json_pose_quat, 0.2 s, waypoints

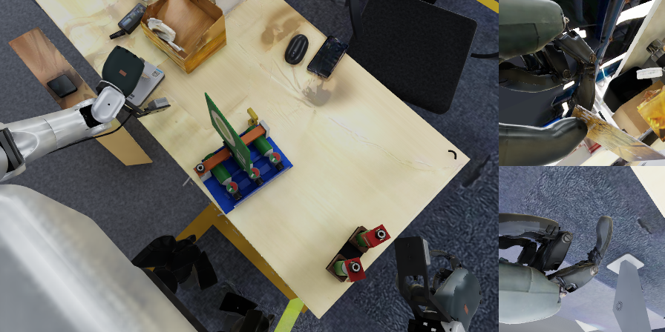R 407 -280 211, 23 40 -89, 96 -25 13, 52, tips 23 90 131, 2 162 142, -23 94 76, -48 99 82, -69 120 74. L 375 546 78, 36 65 -67, -88 0 -47, 0, tips 20 -69 82, 7 -121 129, -18 -102 65, -33 -120 76, -54 -128 64. Camera 180 -41 901, 23 20 -95, 66 -75 0
{"right": {"position": [0.407, -0.280, 0.211], "rotation": [0.088, -0.759, -0.606, -0.221], "gripper": 0.052, "thumb": [0.023, 0.090, 0.131], "index": [0.002, 0.162, 0.142], "middle": [-0.023, 0.094, 0.076], "ring": [-0.048, 0.099, 0.082], "little": [-0.069, 0.120, 0.074]}, "left": {"position": [0.375, 0.546, 0.078], "rotation": [0.397, -0.704, 0.584, 0.074], "gripper": 0.000, "thumb": [0.020, -0.069, 0.082], "index": [0.007, -0.121, 0.129], "middle": [-0.018, -0.102, 0.065], "ring": [-0.033, -0.120, 0.076], "little": [-0.054, -0.128, 0.064]}}

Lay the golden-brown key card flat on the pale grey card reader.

{"right": {"rotation": [0.087, -0.759, -0.606, -0.220], "gripper": 0.057, "index": [0.002, 0.161, 0.142]}, "left": {"position": [0.376, 0.547, 0.079], "rotation": [0.399, -0.703, 0.584, 0.074]}}
